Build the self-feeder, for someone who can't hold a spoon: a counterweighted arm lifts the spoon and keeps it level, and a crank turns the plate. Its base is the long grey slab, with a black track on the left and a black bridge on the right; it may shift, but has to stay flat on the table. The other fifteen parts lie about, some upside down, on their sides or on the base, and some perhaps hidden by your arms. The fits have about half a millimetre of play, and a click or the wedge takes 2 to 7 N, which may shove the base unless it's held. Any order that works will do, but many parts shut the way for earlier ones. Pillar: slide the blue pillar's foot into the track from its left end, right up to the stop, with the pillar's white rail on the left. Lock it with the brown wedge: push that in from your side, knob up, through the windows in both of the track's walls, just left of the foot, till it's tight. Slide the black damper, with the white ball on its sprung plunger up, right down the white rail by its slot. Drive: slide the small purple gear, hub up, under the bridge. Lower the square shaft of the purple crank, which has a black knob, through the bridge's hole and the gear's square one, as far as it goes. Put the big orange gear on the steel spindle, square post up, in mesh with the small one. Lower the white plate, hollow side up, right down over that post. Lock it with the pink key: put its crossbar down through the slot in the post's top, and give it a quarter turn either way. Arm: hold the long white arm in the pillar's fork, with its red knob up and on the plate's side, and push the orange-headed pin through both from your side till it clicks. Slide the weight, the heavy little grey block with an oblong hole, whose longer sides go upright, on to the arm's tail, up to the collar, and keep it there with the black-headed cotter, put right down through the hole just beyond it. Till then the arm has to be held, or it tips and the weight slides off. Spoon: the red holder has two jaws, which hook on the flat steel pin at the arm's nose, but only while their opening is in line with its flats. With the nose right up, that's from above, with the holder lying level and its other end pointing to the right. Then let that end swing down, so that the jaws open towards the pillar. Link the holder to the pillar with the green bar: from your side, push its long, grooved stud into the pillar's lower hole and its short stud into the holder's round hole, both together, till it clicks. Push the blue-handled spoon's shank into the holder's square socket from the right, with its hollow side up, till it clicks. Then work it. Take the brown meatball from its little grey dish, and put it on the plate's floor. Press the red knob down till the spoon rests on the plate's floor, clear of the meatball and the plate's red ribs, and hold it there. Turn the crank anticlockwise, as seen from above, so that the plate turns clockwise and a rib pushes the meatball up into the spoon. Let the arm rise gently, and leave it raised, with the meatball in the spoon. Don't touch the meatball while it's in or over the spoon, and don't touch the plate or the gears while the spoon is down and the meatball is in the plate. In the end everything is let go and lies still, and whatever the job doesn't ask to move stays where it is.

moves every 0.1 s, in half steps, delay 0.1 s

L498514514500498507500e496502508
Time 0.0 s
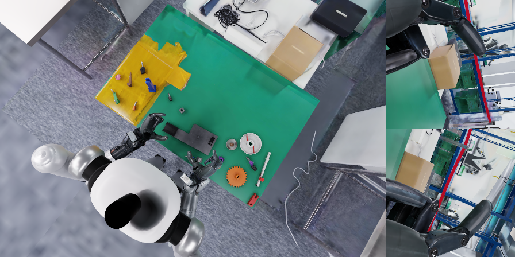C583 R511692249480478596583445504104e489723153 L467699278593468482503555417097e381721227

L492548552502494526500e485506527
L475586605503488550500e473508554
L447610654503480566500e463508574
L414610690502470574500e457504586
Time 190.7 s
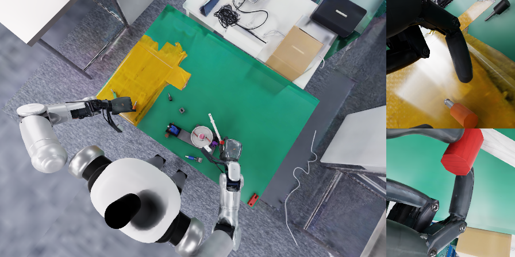C583 R534741265494593537532467589019e538714161 L407765311513598516401511513042e335689282

R303446555514428482500e494484590
R330456532511438479500e494482580
R364466514508448481500e494480568
R400476501506460485500e495484549
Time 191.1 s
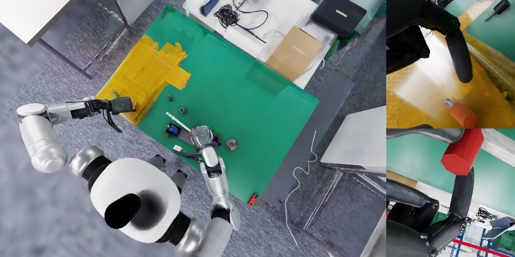C583 R497732275487591540483459590019e537712178 L407765311513598516401511513042e335689282

R442486499505478491500e498488530
R476494501502492496500e500496513
R496498501
hold
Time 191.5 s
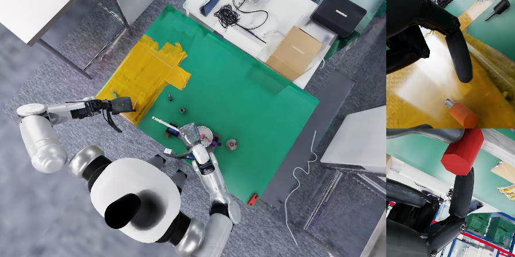C583 R486730275487591540469458585019e536710183 L407765311513598516401511513042e335689282

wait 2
R500506500
R500514500
R500512500
R499512498
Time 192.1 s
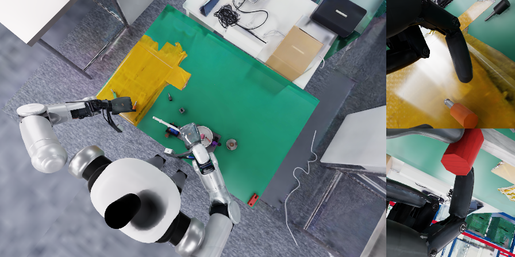C583 R487731275487591540469458585019e536710183 L407765311513598516401511513042e335689282

R497512500
R496514498
R496512498
R497512500
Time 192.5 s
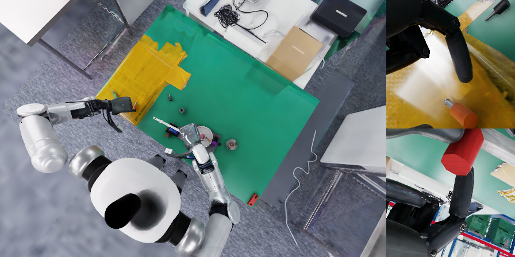C583 R487733275487591540469458585019e535710183 L407765311513598516401511513042e335689282

R497512500
R497508500
R498506497
R499506498
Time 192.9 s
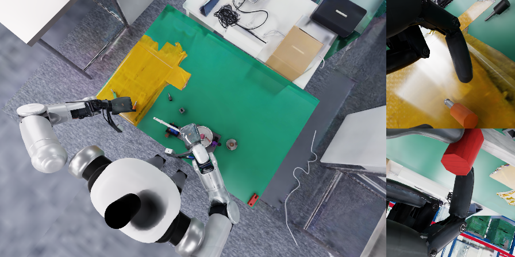C583 R487735275487591540469458585018e535711183 L407765311513598516401511513042e335689282

R497508500
R499508498
R496504498
R496502495
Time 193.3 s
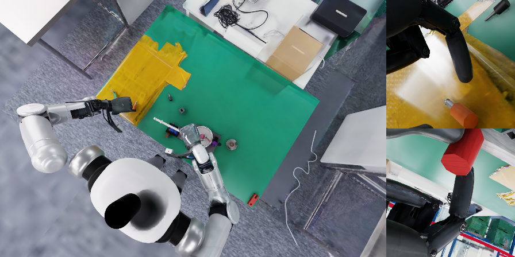C583 R487736275487591540469458585018e535711183 L407765311513598516401511513042e335689282

R496502495
R496504495
R496504495
R498502494
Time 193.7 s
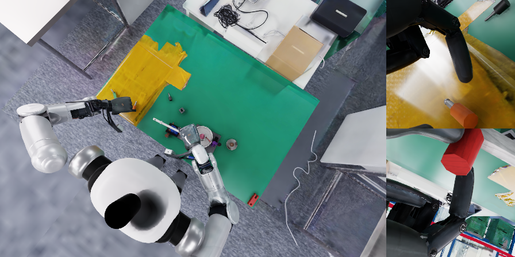C583 R486736274487591540469458585018e535711182 L407765311513598516401511513042e335689282

R499502498494502502500
R500504500488502507500
R500504503485500509500
R500504503485498507500
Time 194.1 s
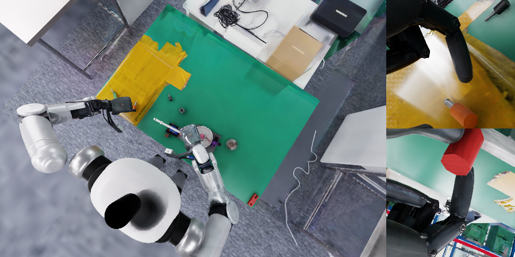C583 R486737274485592535471462588018e534711183 L407765311513598516401511513042e335689282

R500504503489498506500
R498504501492500506500
R498504501492500503500
R498504501492500503500
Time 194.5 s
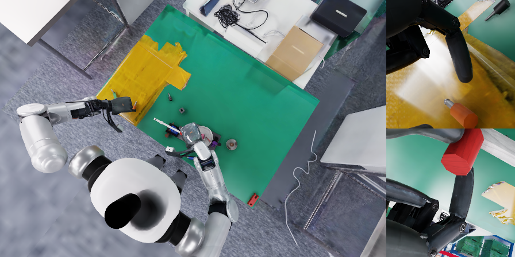C583 R487738274481594528472467590018e534710185 L407765311513598516401511513042e335689282

hold
hold
hold
hold
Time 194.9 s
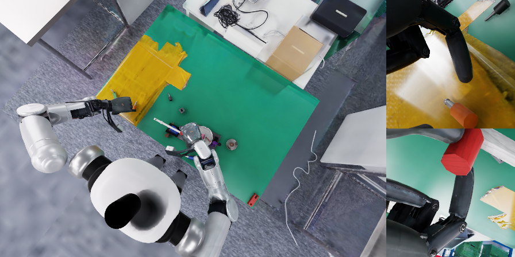C583 R487738275481595526472469591018e534710186 L407765311513598516401511513042e335689282

R498502501
R498506501
R498506501
R500508500
R500510500
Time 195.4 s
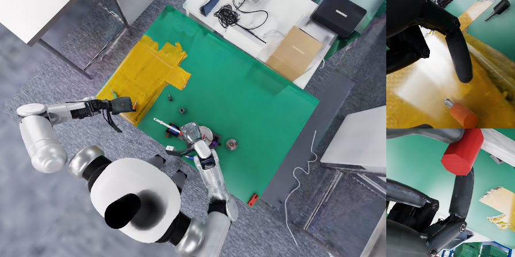C583 R487739275480595526472469591018e533710186 L407765311513598516401511513042e335689282

R500508500
R500508500
R500508500
R500508500
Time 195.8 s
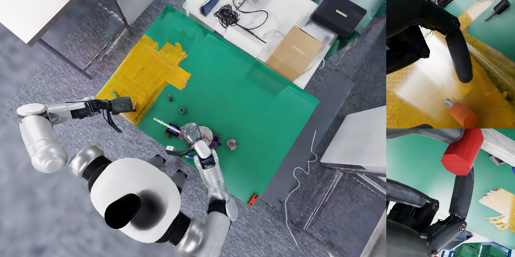C583 R487740275480595526472469591018e533710186 L407765311513598516401511513042e335689282

R500504500
hold
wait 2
R498504501
R498504501
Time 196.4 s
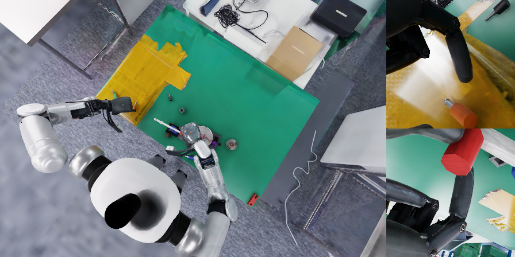C583 R487741275480595526472469591018e533710186 L407765311513598516401511513042e335689282

hold
hold
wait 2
L501508504498502501500
L502518509
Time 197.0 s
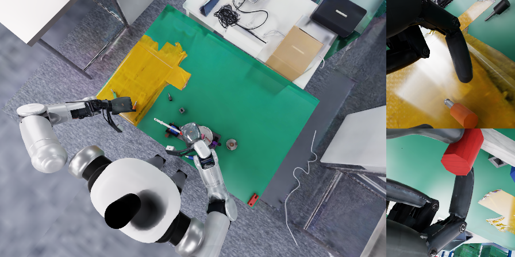C583 R486741275480595526472469591018e533711186 L407766311513598516401511513042e336690282

L504522512500504500500
L506522511
L505522514
L507520512
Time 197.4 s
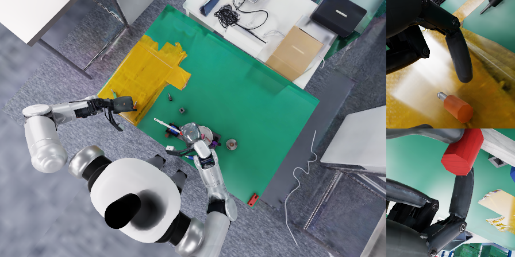C583 R486741275480595526472469591018e533711186 L407770313512598515402510515042e339693282

L506516511
L506514511500502500488
L506514511500502500488
L506514511502500499495
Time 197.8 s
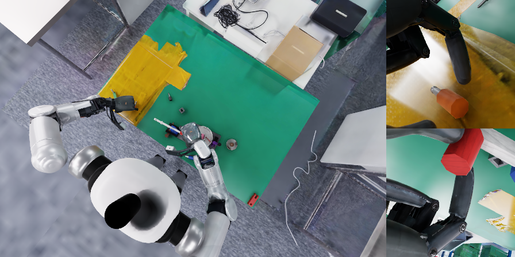C583 R486741275480595526472469591018e533711186 L408774315512598515402510515033e342696282

L505510506
L504508505500500500489
L504508505500500500489
L502504503500500500486e506496511
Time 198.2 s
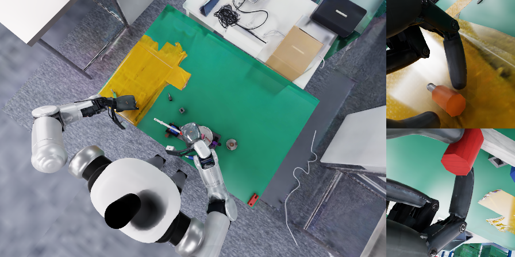C583 R486741275480595526472469591018e533711186 L408776316512598516402510515021e344698282

L503500500500500500492e503494510
hold
hold
hold
